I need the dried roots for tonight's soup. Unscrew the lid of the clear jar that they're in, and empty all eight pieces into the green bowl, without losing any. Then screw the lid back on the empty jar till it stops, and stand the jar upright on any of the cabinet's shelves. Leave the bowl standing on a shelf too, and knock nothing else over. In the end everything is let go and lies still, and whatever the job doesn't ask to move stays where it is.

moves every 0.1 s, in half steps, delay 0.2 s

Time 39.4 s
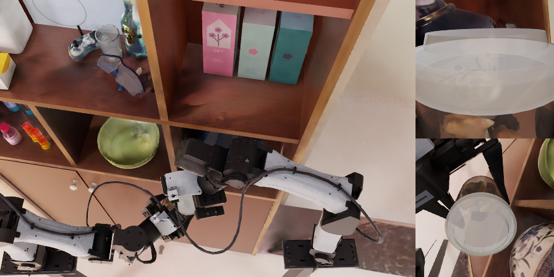C563 R491741335460591506475483595098 L487762338568516571564534431075

R509532495495508495500 L500496502
R511522496494508497500 L500496502
R509520497496506499500 L500496502
R510524498494506497500
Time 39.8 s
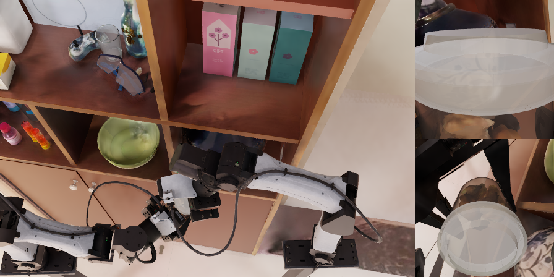C563 R489746335460592505476484596098 L487762338568516571564534431075

R511522496494506497500 L500496500
R510518498496508499500 L500496500
R510520498496508499500
R513516496496506499500
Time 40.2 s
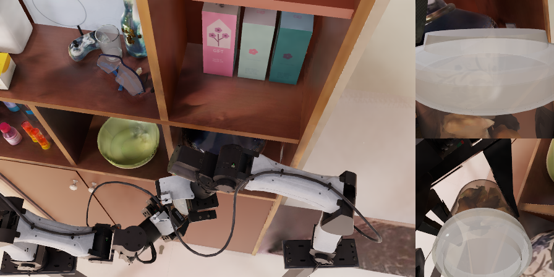C563 R488749335460592505477484596098 L487762338568516571564534431075

R515508494496506499500
R517502494496506499500
R517500494496506499500 L500496502
R517500494
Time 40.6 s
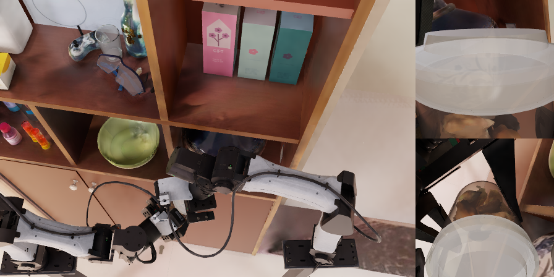C563 R487751335461592505478485596098 L487762338568516571564534431075

R517500494
R517500494
R517500494
R513498496
R509498497
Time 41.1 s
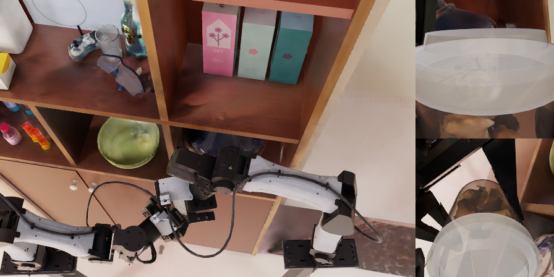C563 R488752335461592505479486597098 L487762338568516571564534431075

R506500499
R504502499
R504502499
R504502499
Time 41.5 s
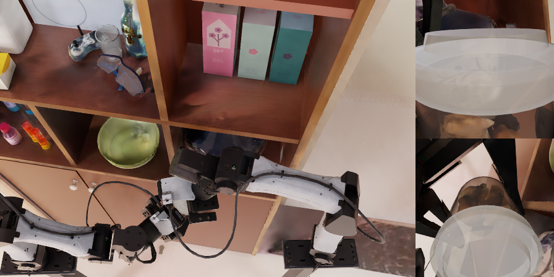C563 R489751335461592505480486597098 L487762338568516571564534431075

R504502499
R504502499
R504502499
R504502499
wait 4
R500500500500500500460
R500500500500500500460
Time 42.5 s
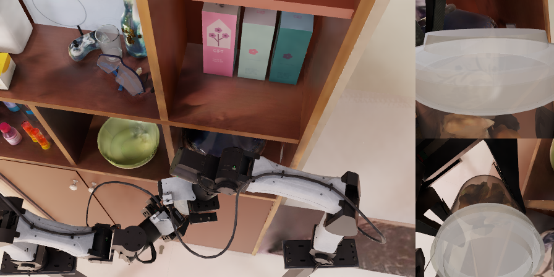C563 R489751335461592505480486597098 L487762338568516571564534431075

R500500500500500500460
R500500500500500500460
R500500500500500500460
R500500500500500500460
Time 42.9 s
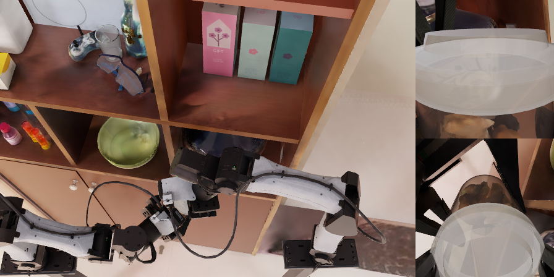C563 R489751335461592505480486597076 L487762338568516571564534431075

R500500498508478499490
R500500500519456497490
R500500500535418495490
R500500498550384493490
R500500498560360491490
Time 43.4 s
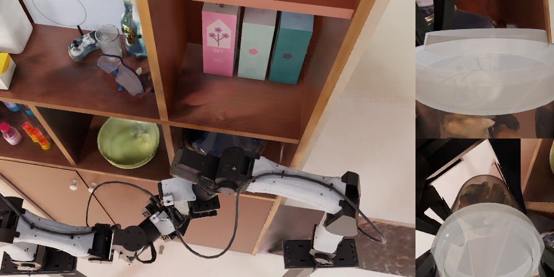C563 R489751335461592506470482594076 L487762338568516572564535432075

R503502496566346490490
R501502496564352490490
R500502498560362491490
R500502498546390491490
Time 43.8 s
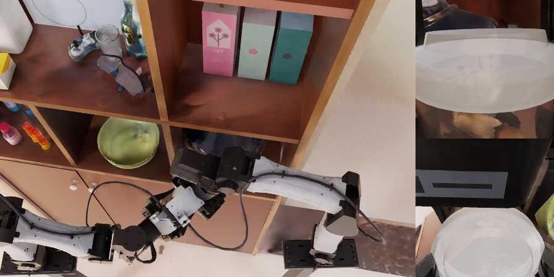C563 R489751335460592506421463549076 L487762338568516572565534432075

R500502498535416493490
R500500498523446495490
R500498498512468498490
R502492498506482499490
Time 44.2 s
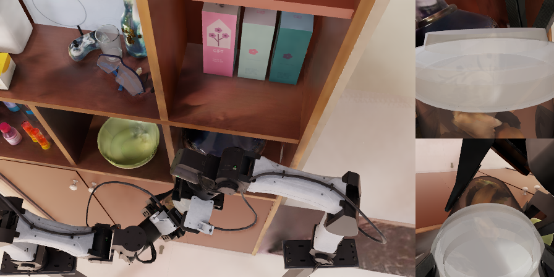C563 R489751335461592505408461500076 L487762338568516572564534432075

R504486499504488499490
R510470498504492499490
R514452498504494501490
R514444500504494503490
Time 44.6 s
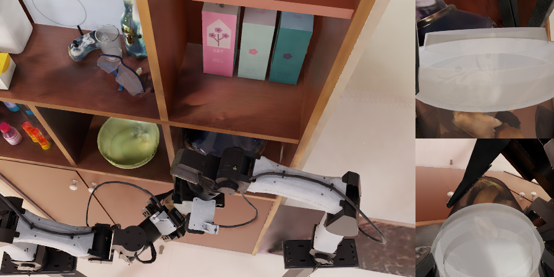C563 R490750334462592504408462496076 L487762337569516571563534430075

R514444502503494505490 L495500503
R499454506505496507490 L496500501
R495470505503496507490
R493482507503496505490
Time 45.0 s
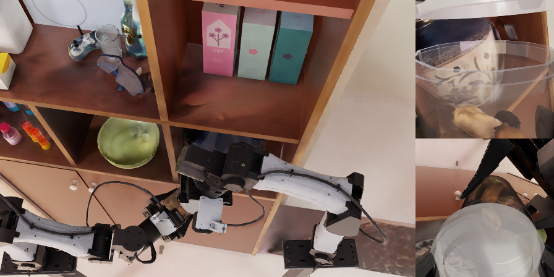C563 R494744333463593504407464495076 L487762337569516571564534431075

R493486507
R493486507
R493486507503498505490
R493488507
